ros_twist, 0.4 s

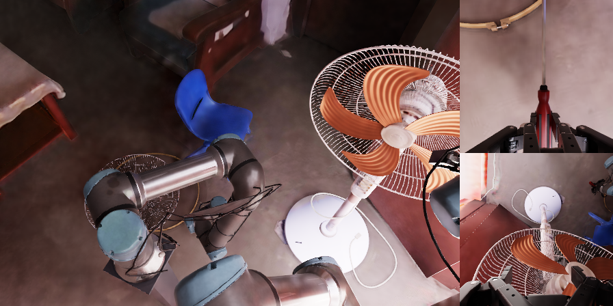R 373 -352 1071, 49 1 -87, -2 100 0, 88. L 355 219 91, 0 0 -100, 86 -51 0, 26. Camera -142 -61 1676, 49 23 -84, 42 -91 0

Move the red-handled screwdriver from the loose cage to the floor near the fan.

right_twist: {linear: {x: 0.000, y: 0.000, z: 0.000}, angular: {x: 0.00, y: 0.00, z: 0.00}}
right_gripper: {position: 0.088}
left_twist: {linear: {x: -0.153, y: -0.126, z: -0.067}, angular: {x: 0.01, y: 0.00, z: -0.97}}
left_gripper: {position: 0.000}
